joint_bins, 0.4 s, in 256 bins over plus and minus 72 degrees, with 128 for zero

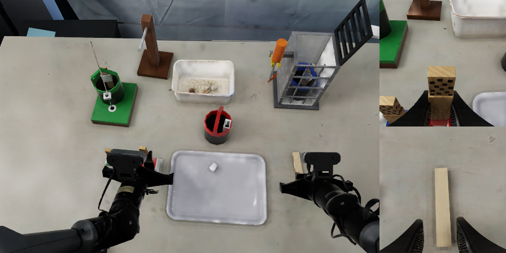R joints 13 77 -16 65 -3 -57, 255 -256 55, 58 5 -81, 7 -100 -1, 30. L joints -59 84 -20 -76 -44 36, 275 150 108, 86 -6 -50, -7 -100 0, 17. Camera -3 4 850, 44 5 -90, 5 -100 -3

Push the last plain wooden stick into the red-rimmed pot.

128 129 128 107 127 149 78 128 128 128 128 128 128 0
